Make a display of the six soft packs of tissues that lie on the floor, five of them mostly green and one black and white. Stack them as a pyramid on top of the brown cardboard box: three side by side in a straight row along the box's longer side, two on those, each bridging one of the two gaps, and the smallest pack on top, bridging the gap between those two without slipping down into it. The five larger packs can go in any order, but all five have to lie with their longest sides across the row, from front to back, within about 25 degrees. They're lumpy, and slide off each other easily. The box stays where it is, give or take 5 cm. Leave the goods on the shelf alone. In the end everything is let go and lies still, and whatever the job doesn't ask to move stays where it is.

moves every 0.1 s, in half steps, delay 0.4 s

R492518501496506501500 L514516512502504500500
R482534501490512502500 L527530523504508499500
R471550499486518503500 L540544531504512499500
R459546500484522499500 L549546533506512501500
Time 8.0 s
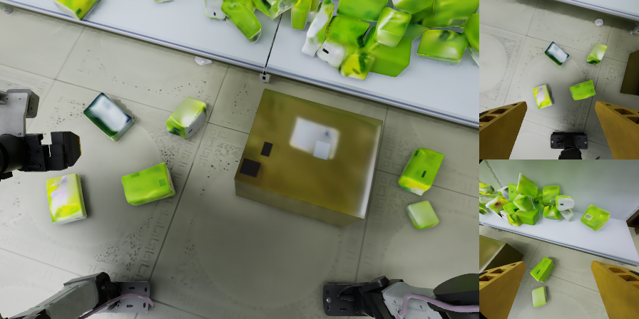C572 R644642303500553584600498502094 L411646304500587550600500500094

R457544498484526499500 L551546533508512500500
R473528495488522500500 L534528518506506499500
R477536494486524501500 L534524518506506499500
R475544497486526501500 L540526529510508500500
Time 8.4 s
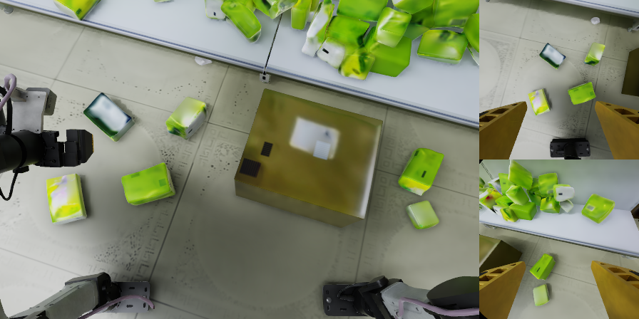C572 R643649303502558582600500498094 L414652308502587550600500495094

R461556497484526501500 L549540535510512498500
R475534495488522500500 L535532522504506499500
R478536492488524500500 L535534524502506500500
R477542494488528500500 L541540535504508499500
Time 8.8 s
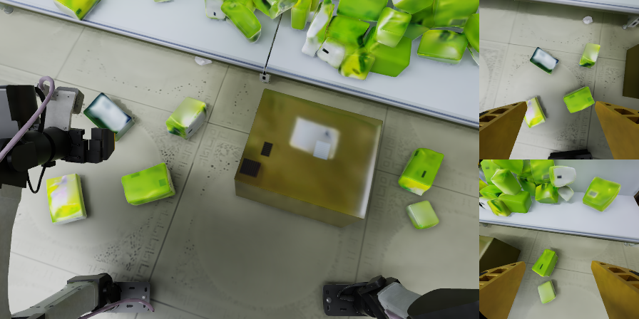C572 R637659304510565575599500488094 L422661315507585553599500487094

R463554497484528503500 L551554543504510499500
R477534494490524500500 L535544526500506498500
R483534495490526500500 L535542526500506498500
R481538495490528500500 L541540535504508499500
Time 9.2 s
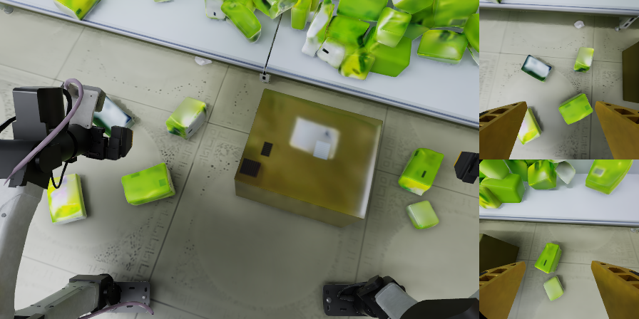C572 R631668304515572568598500479094 L429666320510582556598501480094

R469552498488530502500 L553550543504512499500
R482534493492526501500 L537544526498508500500
R488530492492528501500 L535544526500508500500
R489530496492528500500 L541542535504510497500
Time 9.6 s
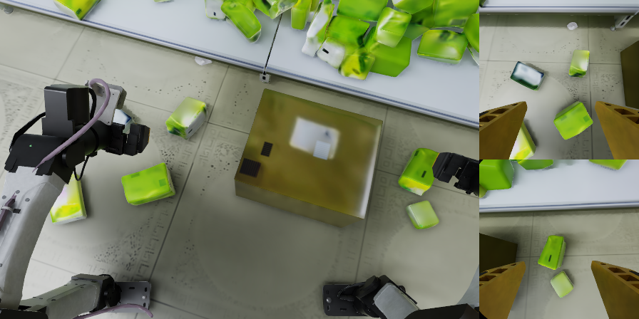C572 R625677304518578560595501470094 L436673326514580558597501475094

R481546497488528502500 L551554541504512497500
R489534498490524502500 L537548524498510500500
R499530496492524501500 L539548523500512500500
R504526497492522501500 L542546531506514497500
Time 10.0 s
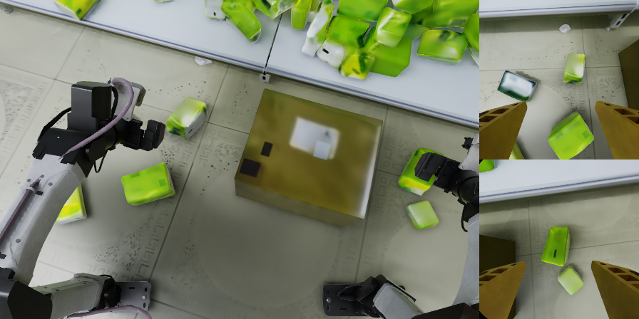C572 R620686304521583552592501461094 L443680333518579559595501469094

R502528498493520503500 L549556533504518497500
R502522498494516501500 L540554517498516498500
R502520498498510500500 L535550512500518498500
R502520498500506498500 L529540511504518497500
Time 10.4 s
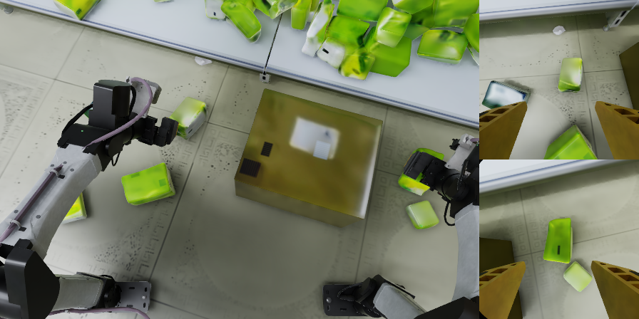C572 R617691304524586545588501452094 L449687339521577560594502465094

R502520500 L528542507504518497500
R502518500 L525540501500516498500
R502514500 L520534498499514496500
R502512500 L518528497499510496500
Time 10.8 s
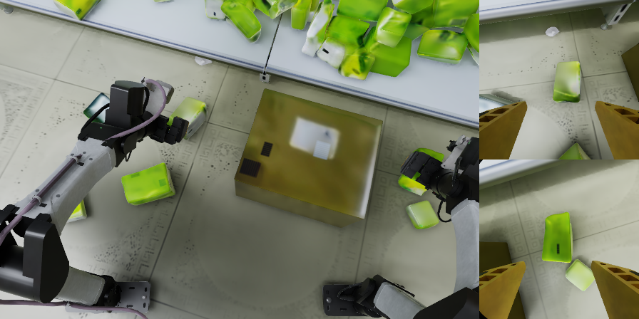C572 R617695304525588541585501447094 L453695343525576560591502459094

R502512500 L513526495500510498500
R502512500 L511524496498508498500
R502508500 L511520496500508498500
R502506500 L510518498500506498500
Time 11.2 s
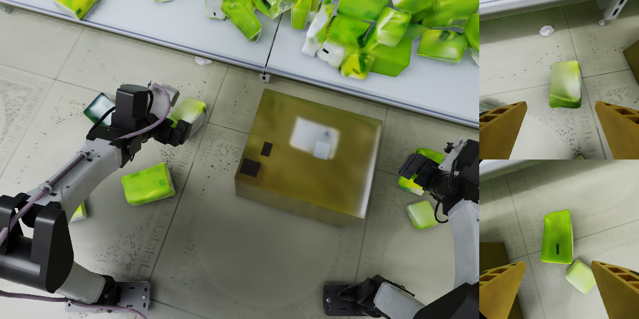C572 R617698304525588541584501446094 L455701345528575560589503455094

L509520496500506498500
L510520498
L509516496498504498500
L509510496
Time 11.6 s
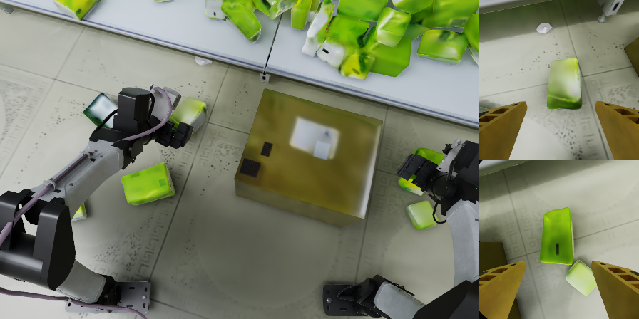C572 R617699304525588541584501446094 L456703344529575560588503453094

L510506498
L510506498
L510506498
L510504498
